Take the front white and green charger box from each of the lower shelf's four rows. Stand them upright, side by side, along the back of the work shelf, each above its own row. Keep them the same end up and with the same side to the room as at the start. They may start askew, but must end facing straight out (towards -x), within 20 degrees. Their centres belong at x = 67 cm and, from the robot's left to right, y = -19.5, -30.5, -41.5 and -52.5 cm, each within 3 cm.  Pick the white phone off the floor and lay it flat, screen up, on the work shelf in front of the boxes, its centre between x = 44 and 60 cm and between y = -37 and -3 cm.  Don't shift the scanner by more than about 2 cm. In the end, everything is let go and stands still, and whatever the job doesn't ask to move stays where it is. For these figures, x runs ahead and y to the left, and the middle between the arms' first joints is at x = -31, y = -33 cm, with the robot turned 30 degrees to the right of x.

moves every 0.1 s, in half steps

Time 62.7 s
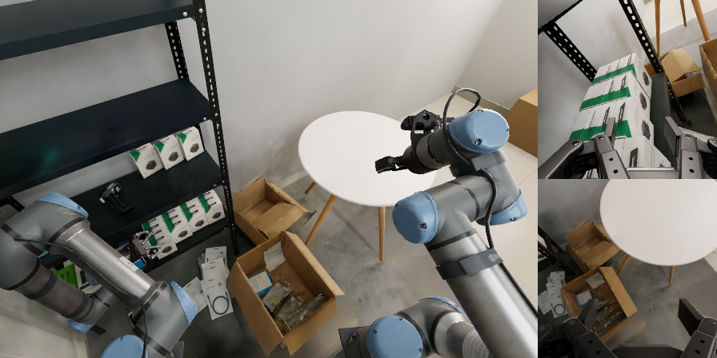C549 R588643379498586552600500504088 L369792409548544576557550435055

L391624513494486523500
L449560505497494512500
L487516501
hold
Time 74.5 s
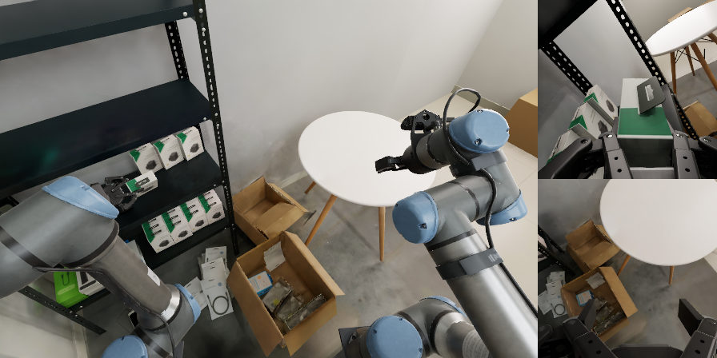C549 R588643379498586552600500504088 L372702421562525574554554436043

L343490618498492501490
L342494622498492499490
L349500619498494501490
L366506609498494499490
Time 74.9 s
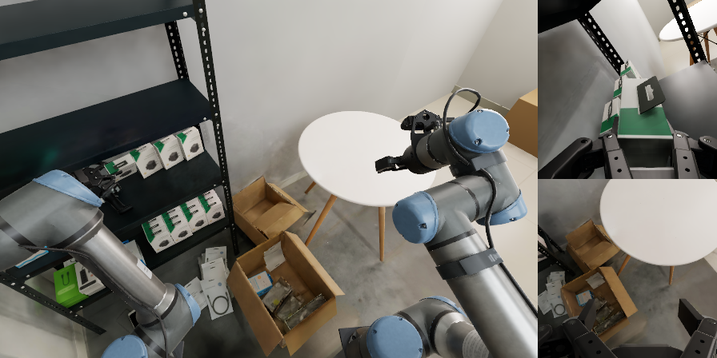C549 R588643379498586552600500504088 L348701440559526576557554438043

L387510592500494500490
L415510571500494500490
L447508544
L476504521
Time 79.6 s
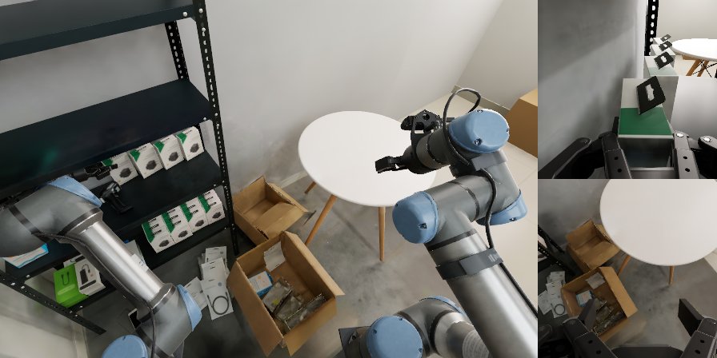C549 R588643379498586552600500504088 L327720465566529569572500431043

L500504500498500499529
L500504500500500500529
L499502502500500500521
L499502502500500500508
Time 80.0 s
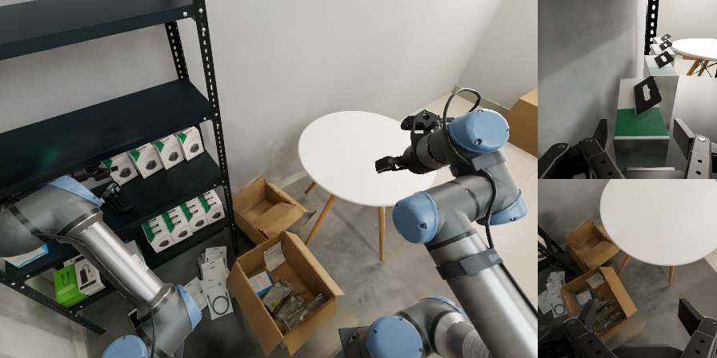C549 R588643379498586552600500504088 L327721465566529569572500431072

hold
hold
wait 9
L500492500502498501500
L496474499505496503500
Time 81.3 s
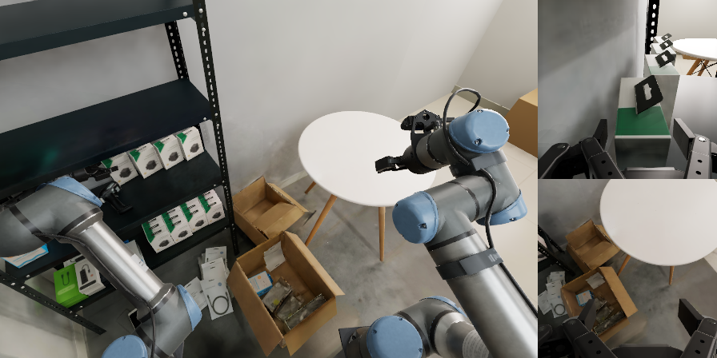C549 R588643379498586552600500504088 L327721465566530569573500431072

L495448497511492507500
L496422493515488512500
L500416485517486513500
L504422485516488510500
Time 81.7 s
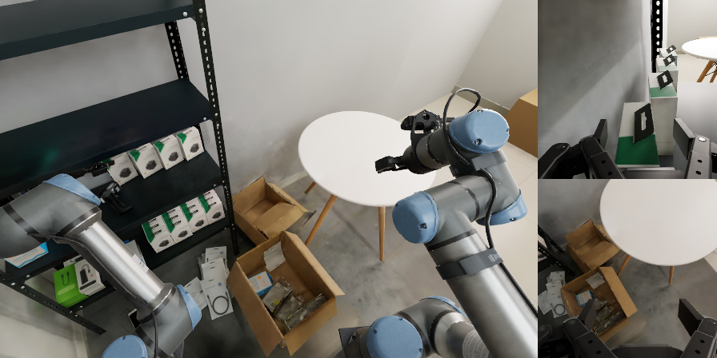C549 R588643379498586552600500504088 L327709464559527576577511437072

L504444486511492507500
L502470492505496503500
L499488496
L499496498
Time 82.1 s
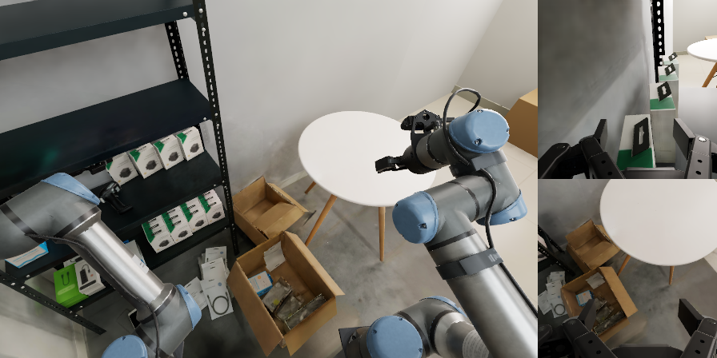C549 R588643379498586552600500504088 L327704463556526578578515439072

L499496498
L499496498
L498496499
L498496499
hold
L495504488498500499500
L482522458490494499500
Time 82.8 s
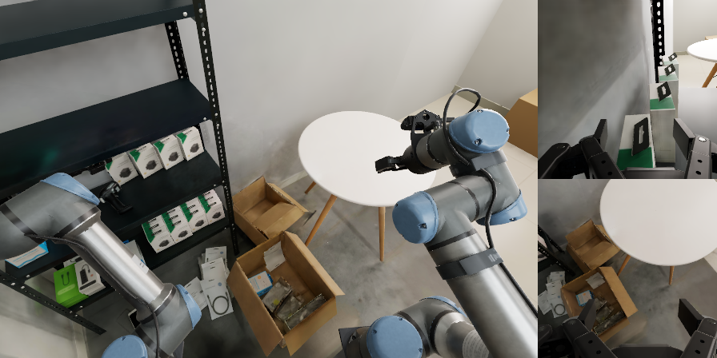C549 R588643379498586552600500504088 L326704461556526579578514439072

L468548411477488500500
L458574361467480500500
L465590319459476498500
L481602288456474495500
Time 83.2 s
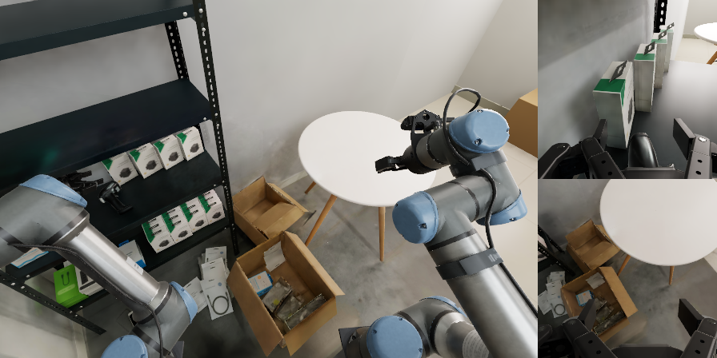C549 R588643379498586552600500504088 L320717435547542578585502448072

L509606269453476492500
L538606262451478489500
L565598269454480488500
L582586290458484487500
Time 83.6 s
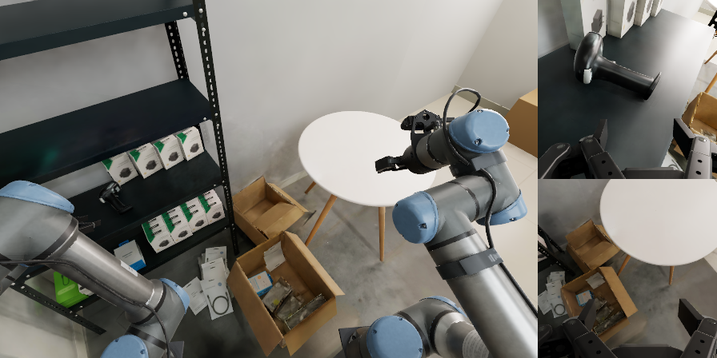C549 R588643379498586552600500504088 L328736393540561568591482462072

L587570324464488486500
L580552368472492489500
L554532419484494492500
L526514463493498496500
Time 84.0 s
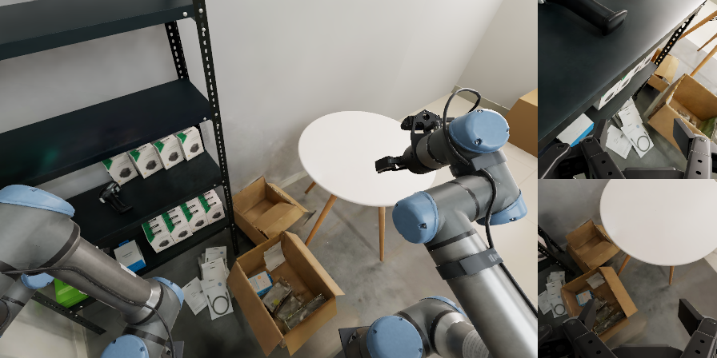C549 R588643379498586552600500504088 L340744371541569560591471471072

L506504491
hold
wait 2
L496510499
L485534496498498499500
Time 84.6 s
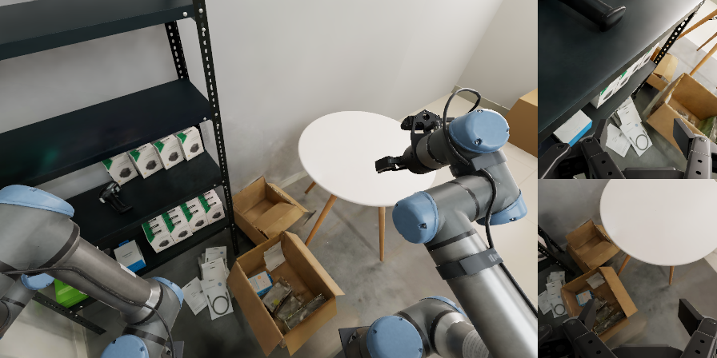C549 R588643379498586552600500504088 L340745370541569560591471471072

L471570490
L459608483494496498500
L455642474494496498500
L459670467490494497500
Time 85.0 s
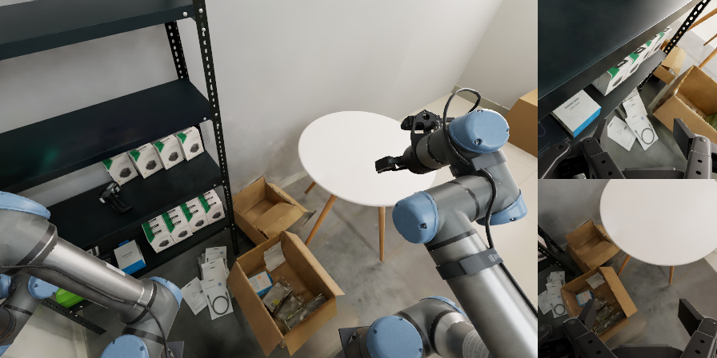C549 R588643379498586552600500504088 L333765367540571558592469474072

L471692461492494498500
L487708455490494497500
L505714450490494497500
L524712448490494497500
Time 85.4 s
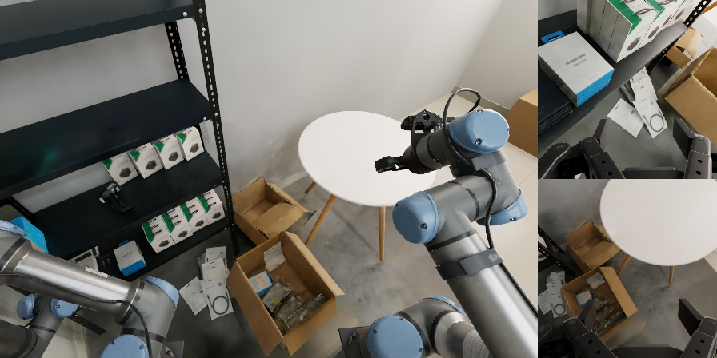C549 R588643379498586552600500504088 L331797360539573556592467478072

L542702449491494496500
L558686453493496496500
L565662457493496496500
L565632463494496498500
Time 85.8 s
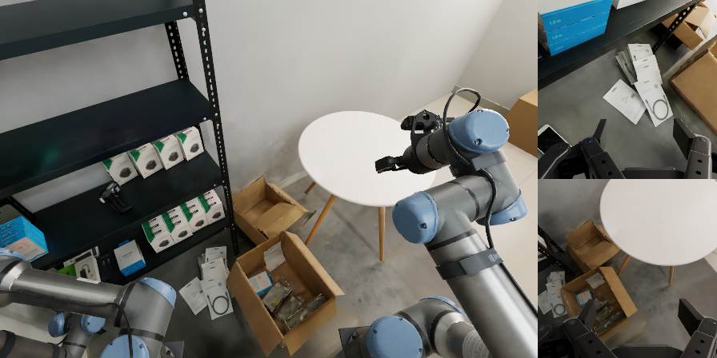C549 R588643379498586552600500504088 L341834351539575553592465483072

L555598471494496498500
L538560483
L517526492
L505506497
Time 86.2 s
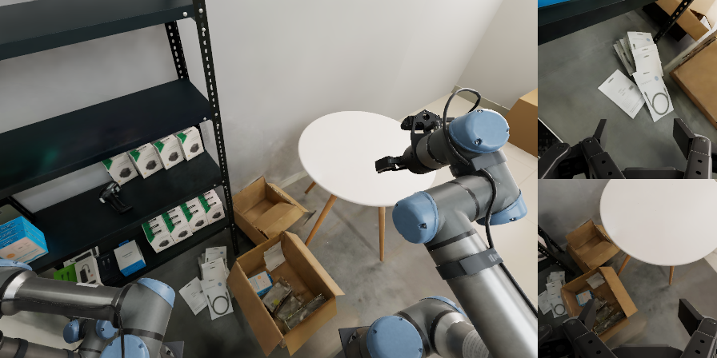C549 R588643379498586552600500504088 L347845348538576552592464485072

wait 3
L498508499
L485526500496498501500
L467552502493494502500
L448580503488490505500
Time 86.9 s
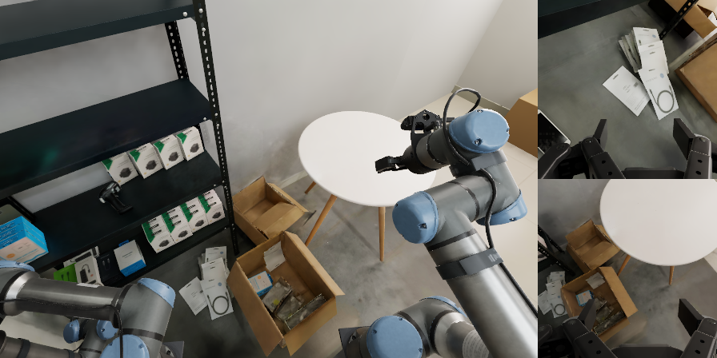C549 R588643379498586552600500504088 L344849348537578551593464487072

L433604505486486507500
L422624506483482508500
L417640509483480510500
L414650511482476512500
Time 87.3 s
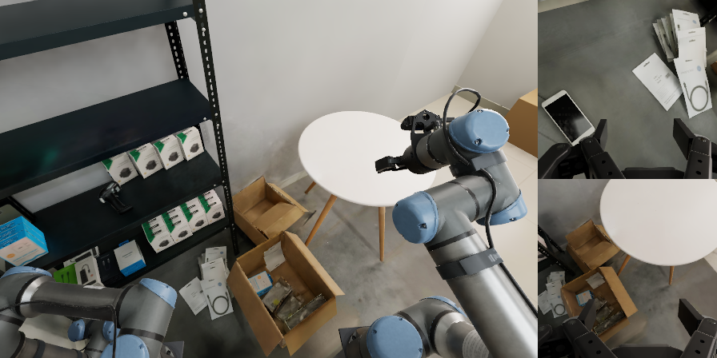C549 R588643379498586552600500504088 L328873349526585546595469503072

L415656515482474514500
L417656516484470514500
L426654516487468517500
L434646516489466518500
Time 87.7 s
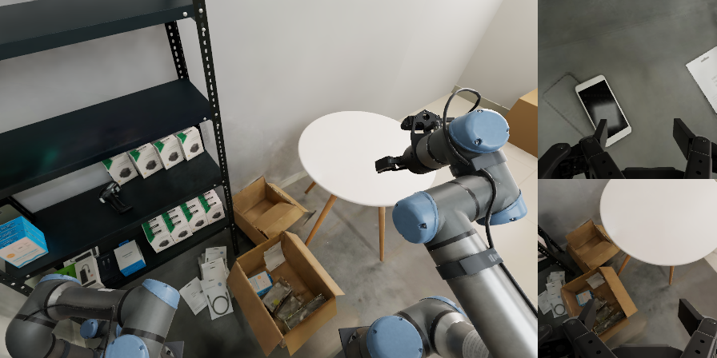C549 R588643379498586552600500504088 L313901352509591541595480523072

L446636517491464518500
L455622515493464517500
L465608514497464518500
L476592512499466518500
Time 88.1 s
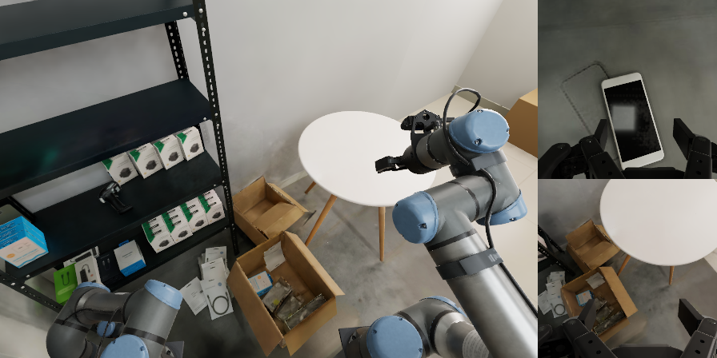C549 R588643379498586552600500504088 L305923354489592537589492545072

L487578511502468517500
L494562509504472516500
L498546506505476512500
L503534505506480510500
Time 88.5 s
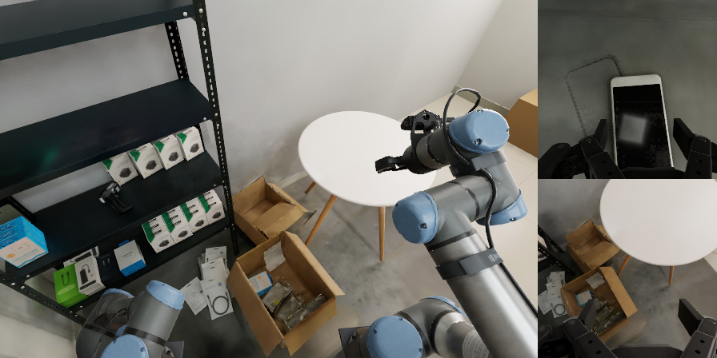C549 R588643379498586552600500504088 L303933355476590536581498559072

L505522503504484507500
L505514503503490505500
L504504501
L502502501
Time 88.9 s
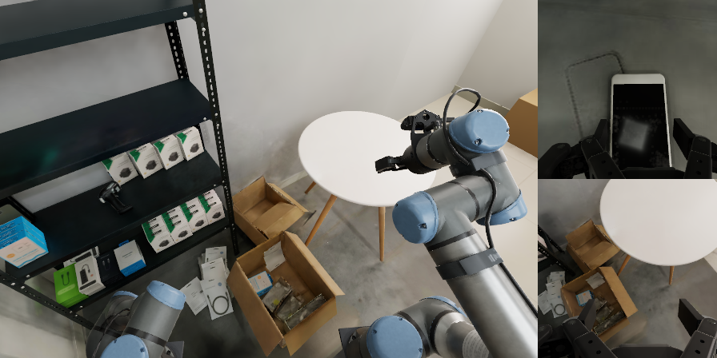C549 R588643379498586552600500504088 L304936356470588536576500565072

hold
hold
hold
hold
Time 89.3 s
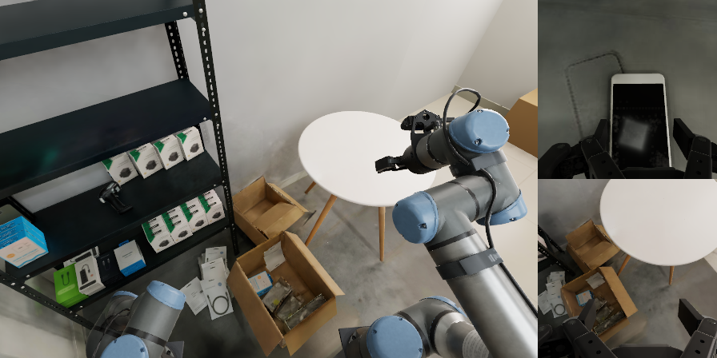C549 R588643379498586552600500504088 L304936356470588536576500565072

L499510502500500500516
L499516502500500500516
L499516502500500500515
L502516501
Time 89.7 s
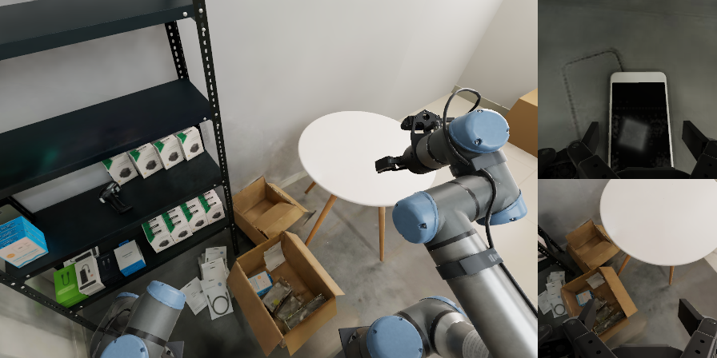C549 R588643379498586552600500504088 L304938356470588536576500565088

L502516501
L502516501
L500514500
L500514500
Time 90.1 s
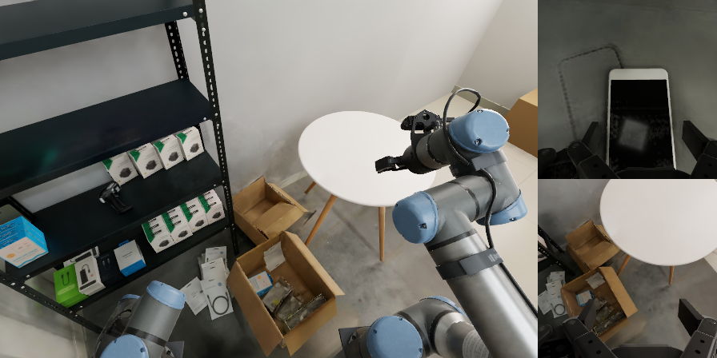C549 R588643379498586552600500504088 L304940356470588536576500565088

L499512502
L500508500
hold
L500502500
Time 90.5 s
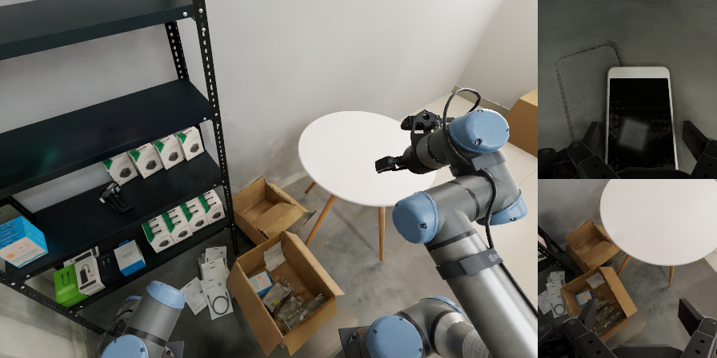C549 R588643379498586552600500504088 L304942356470588536576500565088

L500502500500500500460
L500500500500500500460
L500500500500500500460
L500500500500500500460
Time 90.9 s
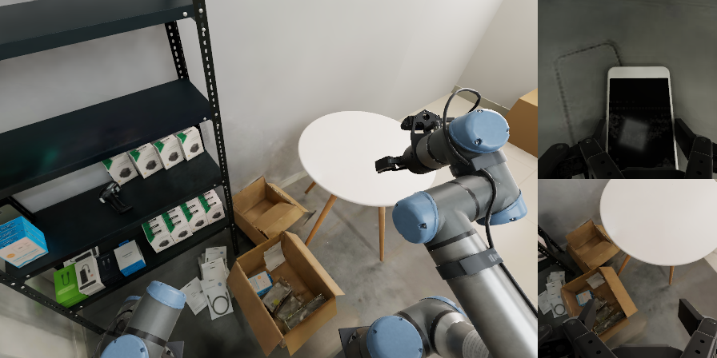C549 R588643379498586552600500504088 L304942356470588536576500565073

L498500499499500502460
L500500500500500500460
hold
hold
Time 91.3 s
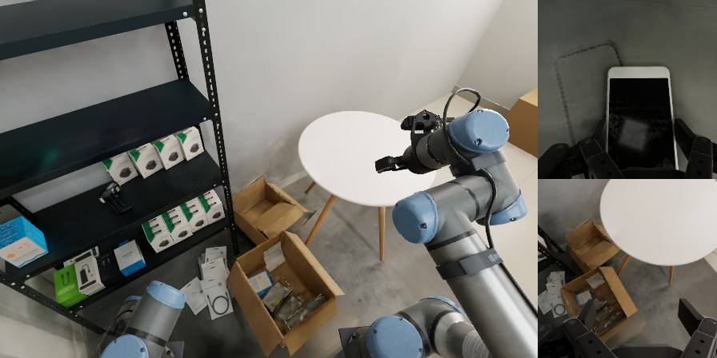C549 R588643379498586552600500504088 L304942356470588536576500565073

hold
hold
L500494500
L500488500
L498478499
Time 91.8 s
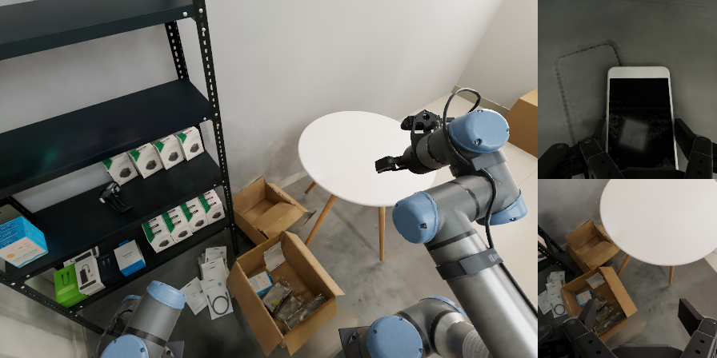C549 R588643379498586552600500504088 L304941356470589536576499564073

L496470501
L498478501
L496488501
hold
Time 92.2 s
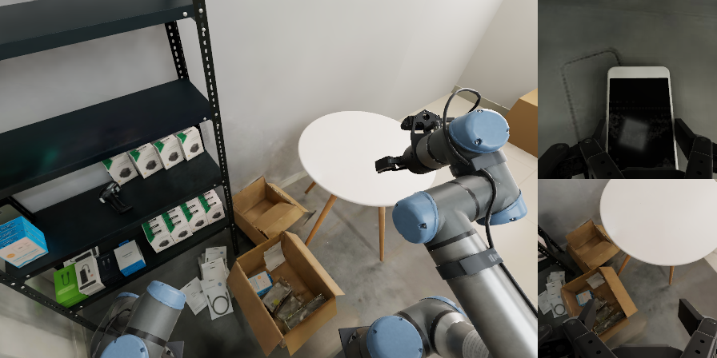C549 R588643379498586552600500504088 L304938356470588536576499564073

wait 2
L505498505
L521492524498502499490
L543482549497504497490
L568468574497504497490
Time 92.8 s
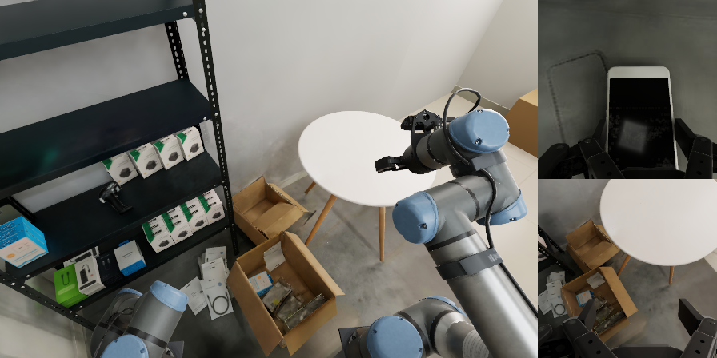C549 R588643379498586552600500504088 L307937360471589535577500564073

L590454590497504495490
L618442601495504495490
L640428605495506495490
L663414603495506497490
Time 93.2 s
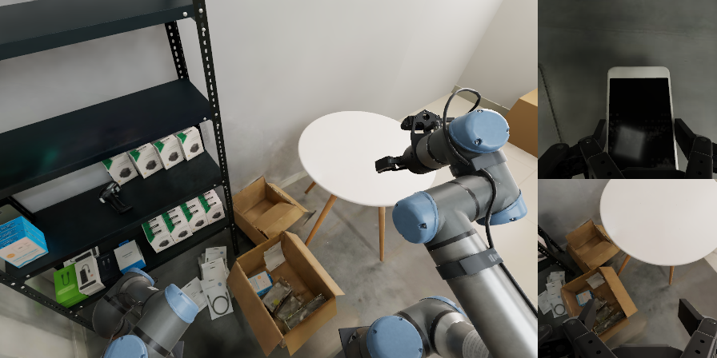C549 R588643379498586552600500504088 L331925379476591533579498561073

L680400593494506498490
L695388578494506498490
L700378559496506501490
L699372536498506501490
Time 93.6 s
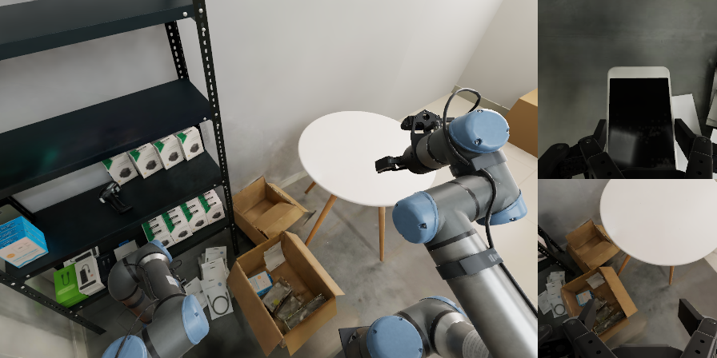C549 R588643379498586552600500504088 L366905392478592531581500558073

L694368518499506504490
L682370500501506504490
L663376487501506504490
L640388477
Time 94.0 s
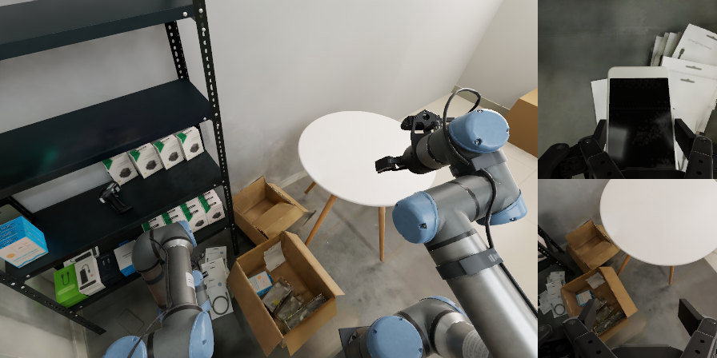C549 R588643379498586552600500504088 L395885392477592532583502555073

L612406474501504502490
L582428478
L550454484
L520478495
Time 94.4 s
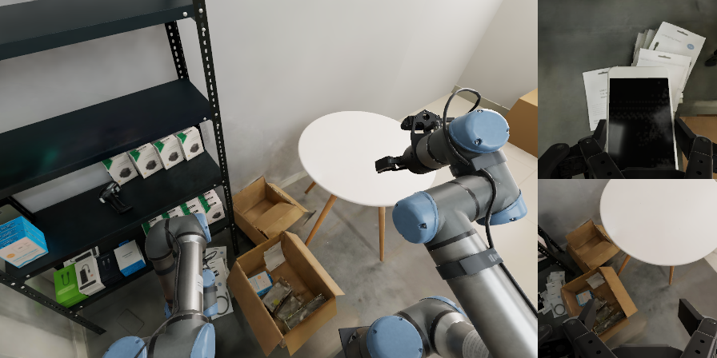C549 R588643379498586552600500504088 L412871388476592533584502554073

L504494499
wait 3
L498494506
L498478522502500501490
L498452545
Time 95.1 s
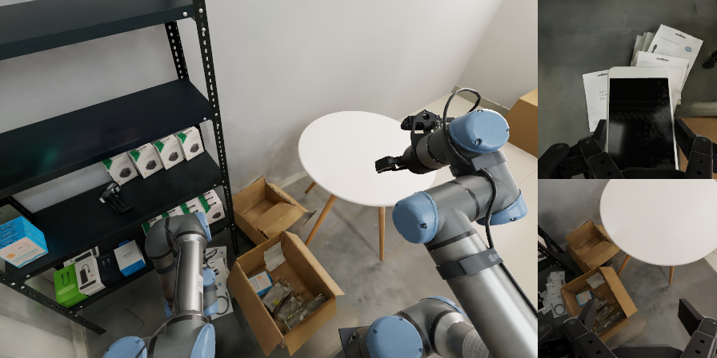C549 R588643379498586552600500504088 L412869389476591533584502554073

L499426566502502501490
L501400581502504501490
L503376592502506501490
L506352597502506501490
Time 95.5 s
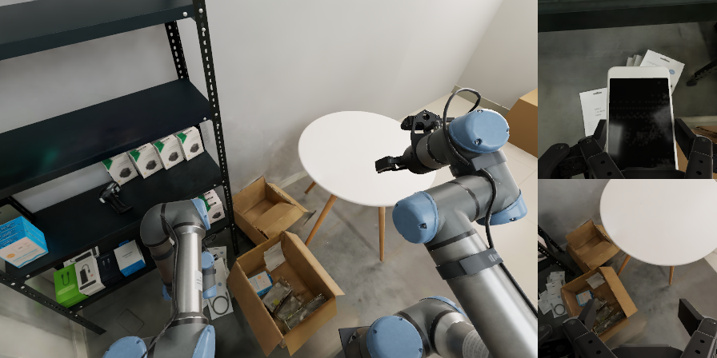C549 R588643379498586552600500504088 L412849404477591535585502552073

L508332595
L514314587502506501490
L520300573504506501490
L525294556504508501490
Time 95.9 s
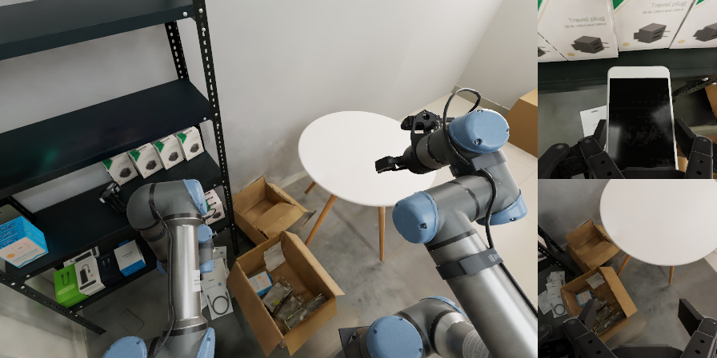C549 R588643379498586552600500504088 L415816420478590537587501549073

L527292538504506501490
L530292520502506501490
L532298502502506501490
L533310486502506499490
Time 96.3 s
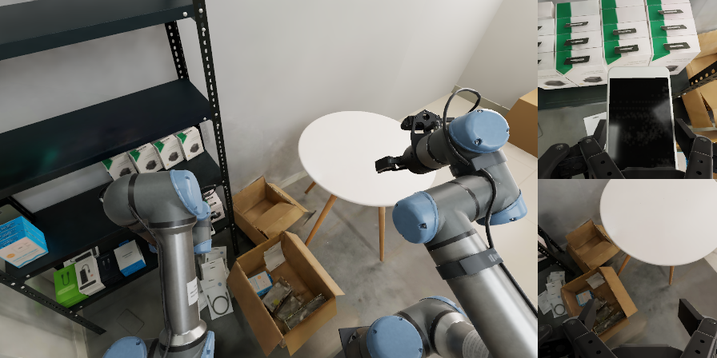C549 R588643379498586552600500504088 L420779423479589539589501546073

L530328471
L529348462502504501490
L528368458502504501490
L524390457
